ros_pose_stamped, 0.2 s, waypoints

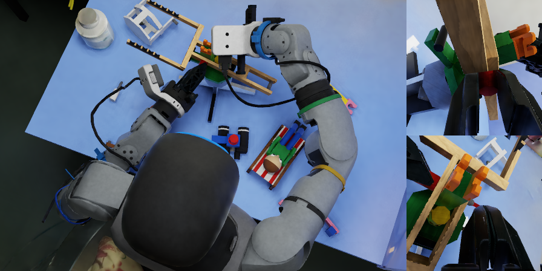R 346 75 182, 6 73 -68, 83 34 44, 0. L 286 90 161, 96 -26 -11, -1 -41 91, 15. Camera -14 -32 1008, 20 8 -98, 36 -93 0
right_pose: {position: {x: 0.3464, y: 0.0747, z: 0.1821}, orientation: {x: -0.445, y: -0.801, z: -0.366, w: 0.164}}
right_gripper: {position: 0.0000}
left_pose: {position: {x: 0.2861, y: 0.0897, z: 0.1605}, orientation: {x: 0.670, y: 0.325, z: 0.504, w: 0.438}}
left_gripper: {position: 0.0148}

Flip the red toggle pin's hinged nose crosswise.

right_pose: {position: {x: 0.3483, y: 0.0754, z: 0.1781}, orientation: {x: -0.454, y: -0.796, z: -0.366, w: 0.166}}
right_gripper: {position: 0.0001}
left_pose: {position: {x: 0.2861, y: 0.0902, z: 0.1605}, orientation: {x: 0.667, y: 0.326, z: 0.505, w: 0.440}}
left_gripper: {position: 0.0000}
